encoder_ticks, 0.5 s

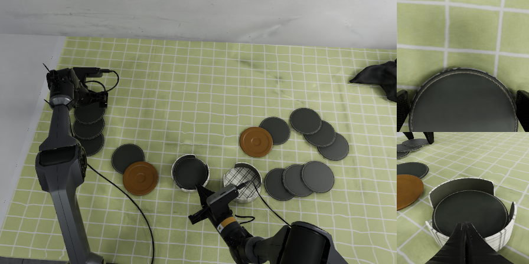R joints 68 118 -34 36 -63 -5, 255 44 45, 77 55 -32, 57 -82 -2, 0. L joints 16 144 -127 -6 66 15, 533 427 12, 22 0 -98, 4 -100 1, 98. Camera 17 44 931, 43 1 -90, 5 -100 1
2818,3394,1659,2454,1329,1988,0,2232,3690,599,1985,2795,2214,98

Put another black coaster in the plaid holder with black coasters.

2821,3408,1670,2448,1377,1987,0,2231,3683,613,1986,2791,2214,92
